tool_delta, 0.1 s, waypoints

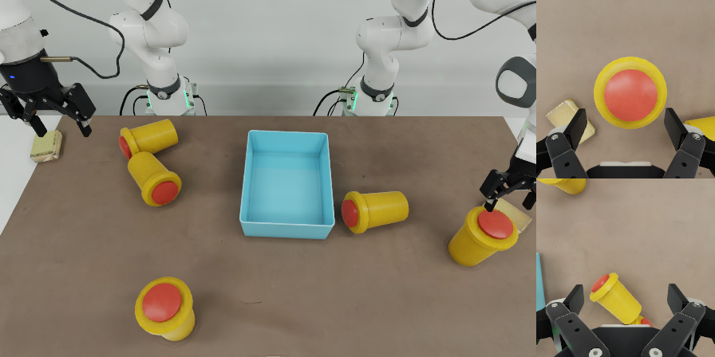R -383 497 465, 6 99 -14, -100 7 6, 88. L 547 668 410, 2 96 -28, -100 0 -6, 88. Camera 868, 1 81 59, 100 -1 0

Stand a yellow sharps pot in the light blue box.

L509503504500497499500
